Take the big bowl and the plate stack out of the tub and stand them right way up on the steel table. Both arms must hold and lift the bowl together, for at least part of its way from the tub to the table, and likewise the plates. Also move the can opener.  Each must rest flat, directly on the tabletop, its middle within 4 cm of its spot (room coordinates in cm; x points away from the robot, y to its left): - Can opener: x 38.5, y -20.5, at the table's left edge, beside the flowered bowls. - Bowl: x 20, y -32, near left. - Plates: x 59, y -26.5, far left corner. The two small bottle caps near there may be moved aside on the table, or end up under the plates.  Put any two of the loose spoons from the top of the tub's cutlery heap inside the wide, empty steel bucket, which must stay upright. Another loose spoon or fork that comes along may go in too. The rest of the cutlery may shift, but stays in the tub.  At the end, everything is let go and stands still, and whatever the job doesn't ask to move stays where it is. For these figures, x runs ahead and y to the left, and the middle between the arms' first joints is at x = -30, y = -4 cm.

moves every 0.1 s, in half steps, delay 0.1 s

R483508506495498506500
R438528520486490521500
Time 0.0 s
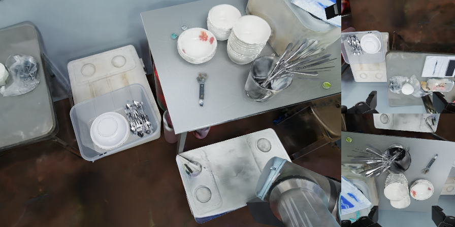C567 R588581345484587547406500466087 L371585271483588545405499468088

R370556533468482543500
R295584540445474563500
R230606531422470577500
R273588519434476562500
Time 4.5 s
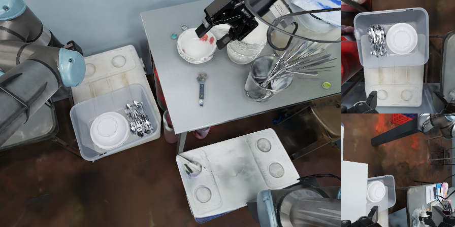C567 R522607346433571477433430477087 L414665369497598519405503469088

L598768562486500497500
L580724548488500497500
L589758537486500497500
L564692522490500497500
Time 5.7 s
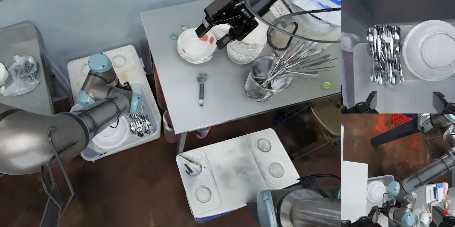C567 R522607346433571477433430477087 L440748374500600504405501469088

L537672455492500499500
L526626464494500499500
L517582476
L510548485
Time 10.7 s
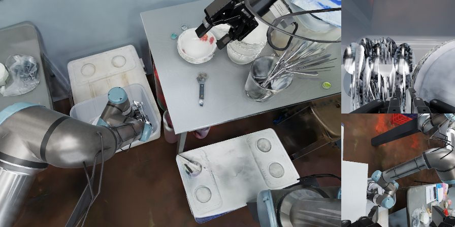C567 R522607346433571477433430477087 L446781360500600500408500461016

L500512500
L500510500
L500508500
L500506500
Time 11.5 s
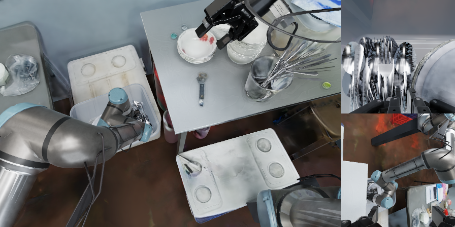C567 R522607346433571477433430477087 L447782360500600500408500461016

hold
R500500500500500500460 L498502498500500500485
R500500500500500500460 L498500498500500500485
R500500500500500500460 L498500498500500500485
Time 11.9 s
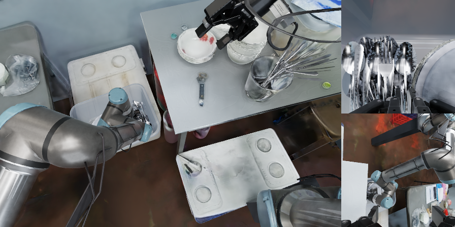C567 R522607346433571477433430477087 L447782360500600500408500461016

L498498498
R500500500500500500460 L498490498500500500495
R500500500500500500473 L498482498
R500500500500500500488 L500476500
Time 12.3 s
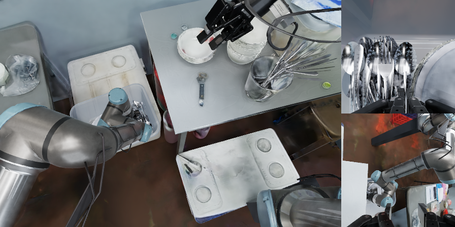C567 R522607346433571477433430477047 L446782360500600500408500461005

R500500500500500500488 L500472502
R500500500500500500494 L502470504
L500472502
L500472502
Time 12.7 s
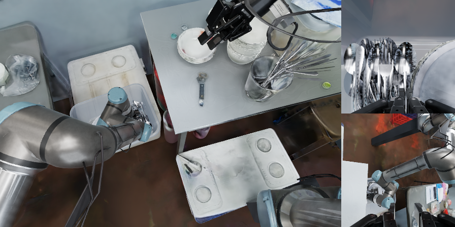C567 R522607346433571477433430477036 L446779360500600500408500461005

L500474502
L500476502
L502478504
L502480504
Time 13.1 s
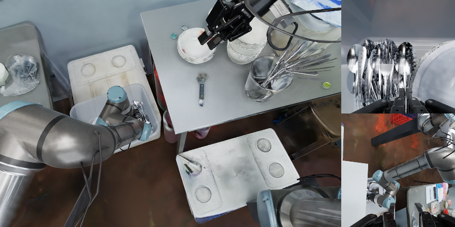C567 R522607346433571477433430477036 L446777360500600500408500461005

L502482504
L500482502
L500484502
L500484502
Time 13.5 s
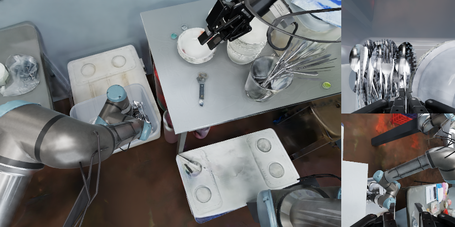C567 R522607346433571477433430477036 L446776360500600500408500461005

L500486502
L500486502
L500486502
L500486502
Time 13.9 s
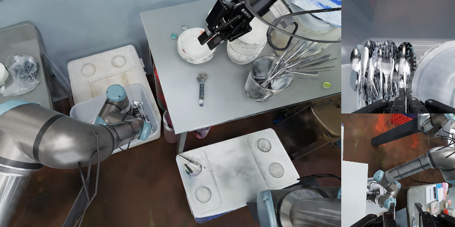C567 R522607346433571477433430477036 L446774360500600500408500461005

L502486504
L502486504
L502486504
L500486502
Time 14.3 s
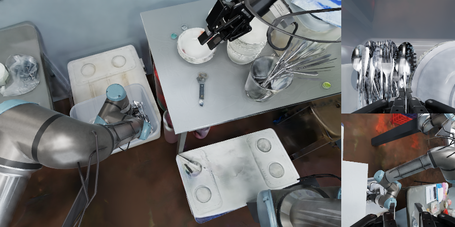C567 R522607346433571477433430477036 L446773360500600500408500461005

L500488502
L500490502
L500492502
L500492502
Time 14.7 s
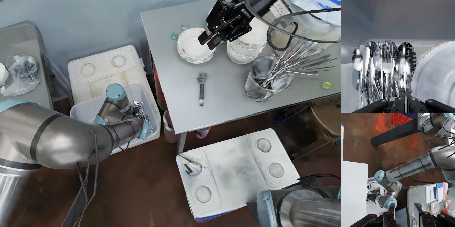C567 R522607346433571477433430477036 L446773360500600500408500461005

L500494502
L500496502
hold
hold
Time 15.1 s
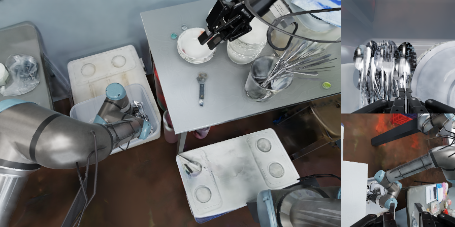C567 R522607346433571477433430477036 L446772360500600500408500461005

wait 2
L502454496
L505408492
L507364489
L509336487
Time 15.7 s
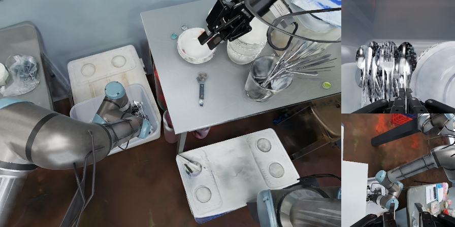C567 R522607346433571477433430477036 L446765360500600500408500461005

L512320485
L509360487
L509358487
L512354485
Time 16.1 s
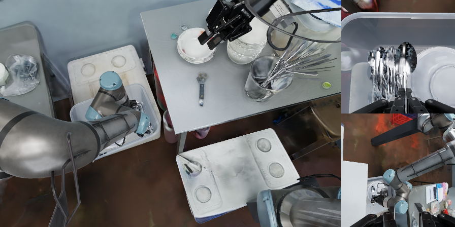C567 R522607346433571477433430477036 L447746358500600500408500461005

L514340483
L522328480500500496496
L530324477503500492496
L545324474503502488496
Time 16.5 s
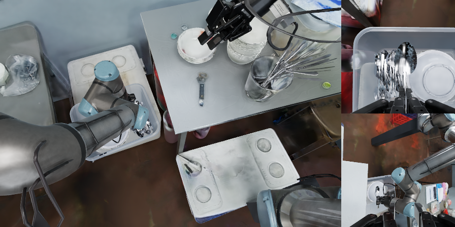C567 R522607346433571477433430477036 L449726357501600501408501461005

L555326471506502484496
L547370477503502486496
L557374474506502482496
L565374470508502479496
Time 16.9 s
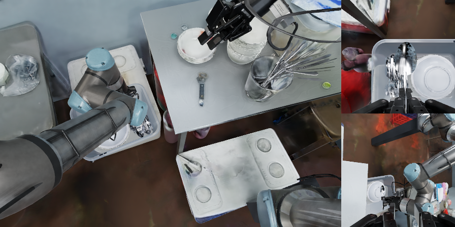C567 R522607346433571477433430477036 L455707354507600503408507462005

L582364466511502473496
L596354461511504469496
L607350458514504465496
L584386468511504473496
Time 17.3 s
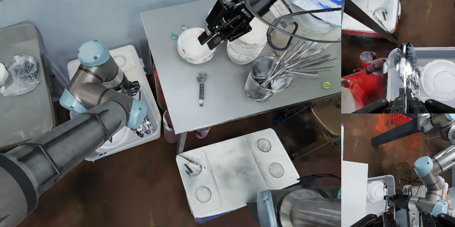C567 R522607346433571477433430477036 L464691350518598507409519463005

L586384466511504473496
L590382465511504471496
L598370462511504467496
L607358458512504465496
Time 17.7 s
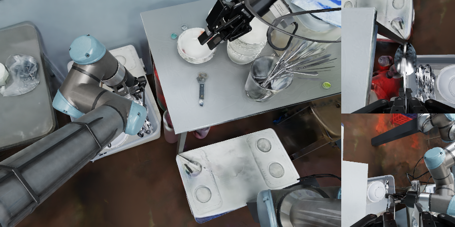C567 R522607346433571477433430477036 L473678347528595510411530465005

L584388468509502473496
L586386466511502471496
L590382465511502471496
L598368462513504467496
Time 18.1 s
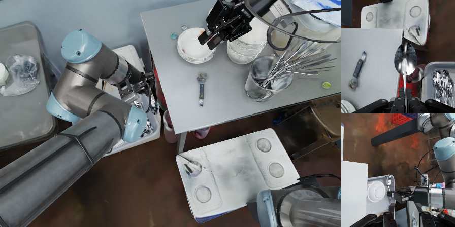C567 R522607346433571477433430477036 L486662342541590515416544468005

L607358458514504465496
L584388468511504473496
L586386466509504473496
L585386470509504475496
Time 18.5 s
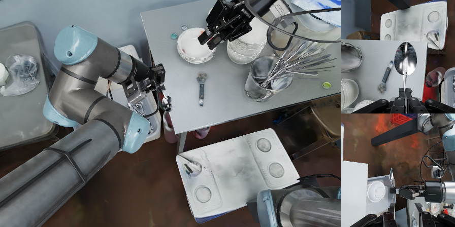C567 R522607346433571477433430477036 L497646338553583519422556472005

L593378471509504473496
L597374476509502475496
L598370482509502475496
L596376489508502481496
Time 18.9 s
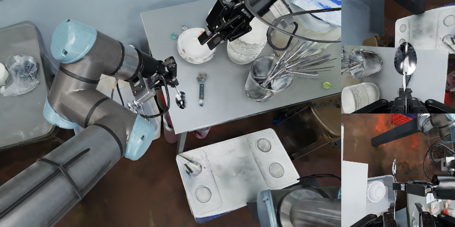C567 R522607346433571477433430477036 L508632335561576521428565475005

L593380495508502483496
L588388505505502488496
L583396510503502492496
L581402516
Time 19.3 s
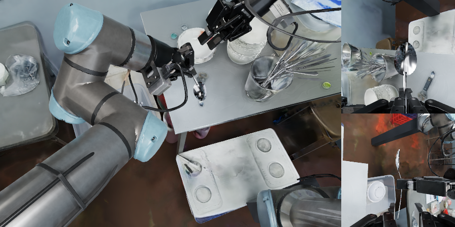C567 R522607346433571477433430477036 L518618335566571522432570477005

L578406520
L561432516
L541456510
L526476505
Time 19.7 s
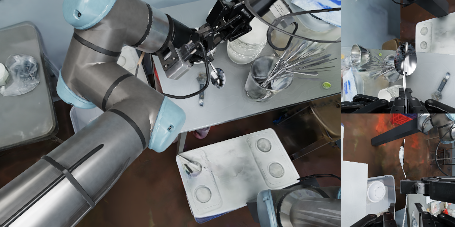C567 R522607346433571477433430477036 L526608337567571522433571478005

L514490501
L508496501
L506500501
L504502500
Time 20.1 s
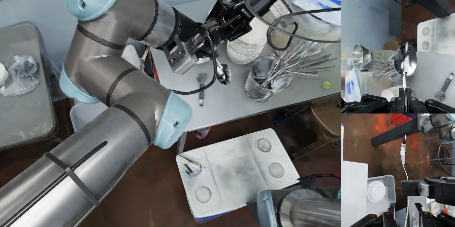C567 R522607346433571477433430477036 L528606337567571522433571478005

hold
hold
hold
hold
R498502500500500500464
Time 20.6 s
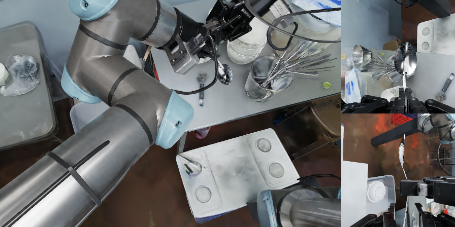C567 R522607346433571477433430477036 L528606337567571522433571478005

R498502500500500500464
R498502500500500500464
hold
R498502500500500500474
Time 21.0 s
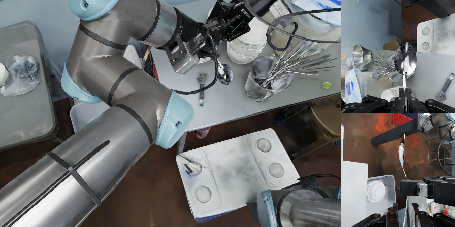C567 R522607346433571477433430477011 L528606337567571522433571478005

R500502500500500502489
hold
hold
hold
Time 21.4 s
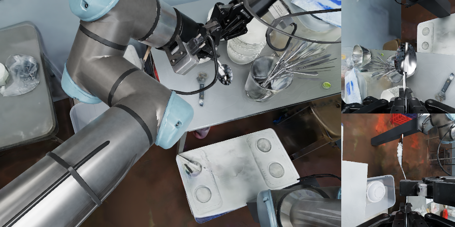C567 R521607345433571477433429477004 L528607337567571522433571478005

hold
L500496500500500500526
L498494500500500500526
L480472494500500500526
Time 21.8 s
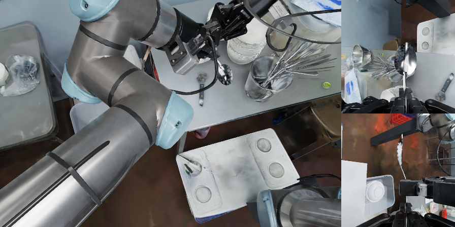C567 R521607345433570477434429477004 L528607337567571522433571478005

L463448488500500500526
L433410483500500500515
L411382481
L425398484
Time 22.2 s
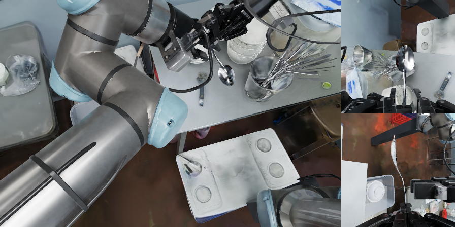C567 R521608346433570477433429477003 L523600336567571522433570478031

L445426488
L469456493
L484476496
L492488499
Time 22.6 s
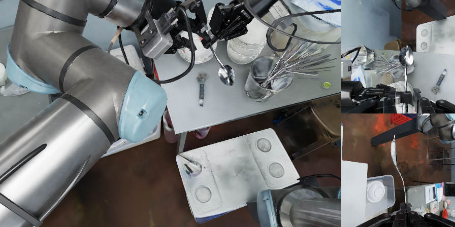C567 R522608345433570477433429477003 L516591334567571522433570478030

L496492500
L498496500
hold
hold
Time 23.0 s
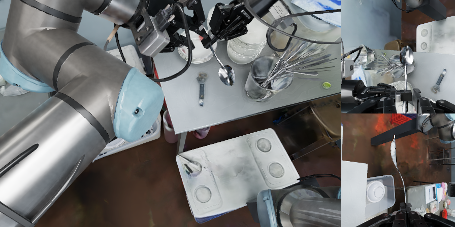C567 R522608345433570477433429477003 L516590334567571522433570478030

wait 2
R515500516502502496497
R562500562511502491497
R640500631522504480497
R739500699533504469497
R716500674529504473497
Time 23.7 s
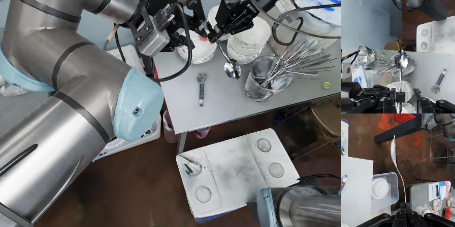C567 R531607355436575482430434474003 L516590334567571522433571478030

R668500629522504478497
R741498647525504468497
R690500609519502476497
R813496648526504460497
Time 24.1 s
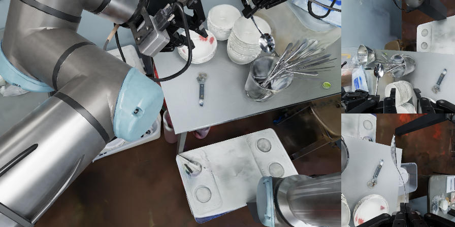C567 R557607374445583492422446469003 L516590334567571522433571478030

R758496614519502468497
R701498582515502475497
R799492588514502463497
R739494564511502471497
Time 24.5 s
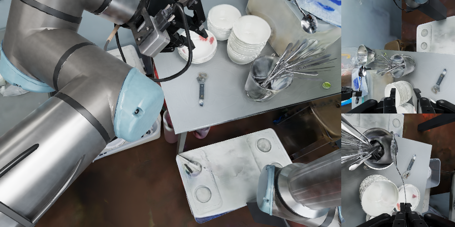C567 R587607388456590500416459466003 L516590334567571522433571478030

R872488563511504455497
R799490542508504465497
R731492525505502472497
R807486505502502464497
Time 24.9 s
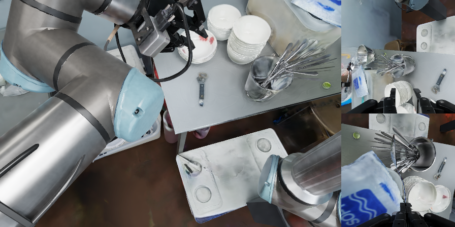C567 R624605395471596505410474465003 L516590334567571522433570478030

R739490498499502472497
R836482473496504461497
R764486472495502469497
R811482443491504465497
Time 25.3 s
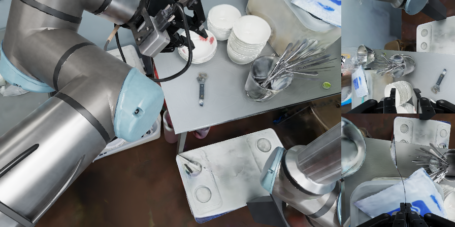C567 R658603394484599505407487466003 L516590334567571522433570478030

R732486451492502475497
R740484436490504475497
R697488439492502479497
R643492452493502485497
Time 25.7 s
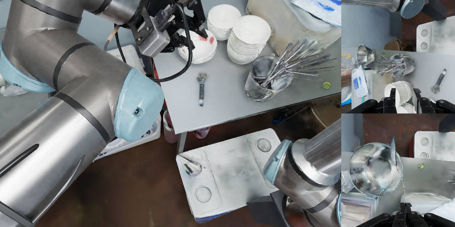C567 R688601388496600502405497468003 L516590334567571522433570478030

R592496467495502491497
R550498481
R525500490
R513502495
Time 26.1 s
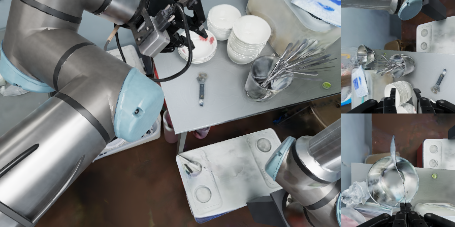C567 R698600384500600500405500469003 L516590334567571522433570478030

R506502499
hold
hold
hold
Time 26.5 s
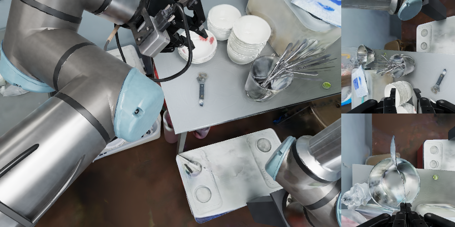C567 R699601384500600499405499469003 L516590334567571522433570478030

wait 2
R500508504502500500497
R507530515508500503497
R515564530514500505497
R526604545523502510497
R535642556531502515497
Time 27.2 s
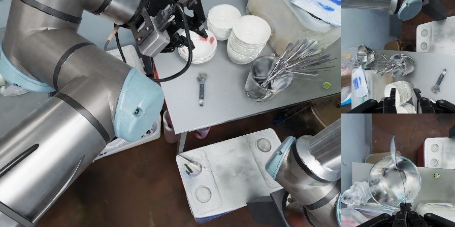C567 R700605386498600503405499469003 L516590334567571522433570478030

R540674564538502518497
R540698564546502521497
R534710560550502519497
R525714551554502520497
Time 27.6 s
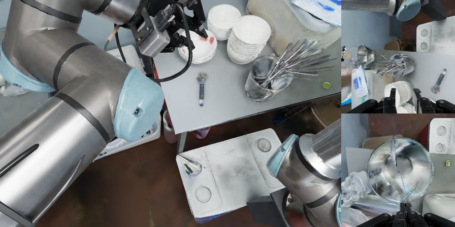C567 R705627394491598519405497469003 L516590334567571522433570478030

R512706539557500518497
R500692524557500518497
R487670513557500516497
R476646500553500513497
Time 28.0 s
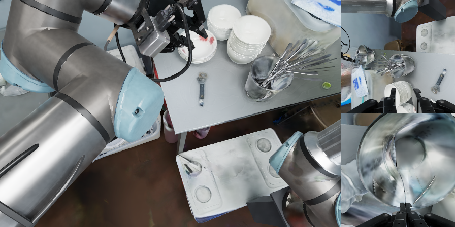C567 R707651399484589542405497469003 L516590334567571522433570478030

R471618493547500509497
R469590489538500506497
R475562489528500505497
R481538492518500502497
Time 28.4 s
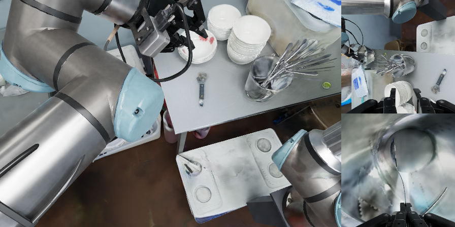C567 R704665398480580557405499469003 L516590334567571522433570478030

R488522495510500501497
R494510497
R496506498
hold
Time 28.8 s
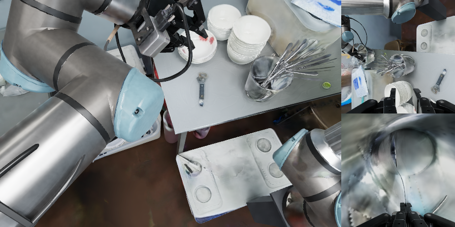C567 R703667398480577561405500469003 L516590334567571522433570478030

hold
R498500500502500500539
R500498500500500500539
R502486496500500500539
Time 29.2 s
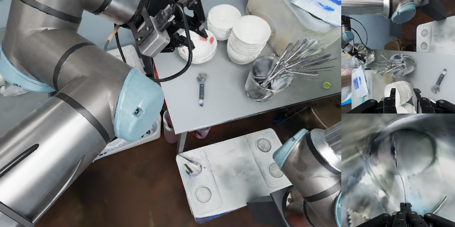C567 R702668397480577561405500469003 L516590334567571522433570478030

R503476492500500500539
R503432474500500500530
R502388456500500500515
R486360436488500497500
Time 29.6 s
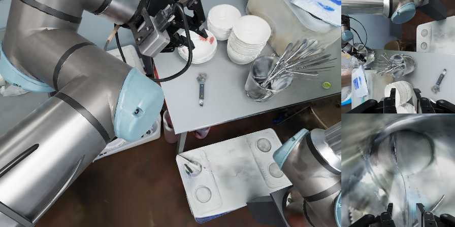C567 R703663396480577561405500469042 L516590334567571522433570478030

R470346419477500494500
R471378433479500492500
R461376426471500489500
R453374423467498489500
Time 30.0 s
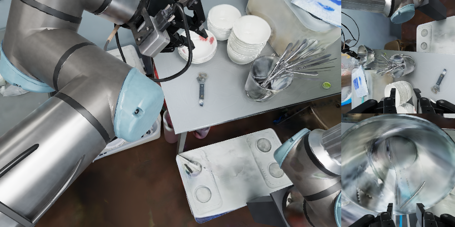C567 R700647387482582555405499469042 L516590334567571522433570478030

R444364414461498486500
R439352405457498486500
R451384425467500489500
R449380423465500486500
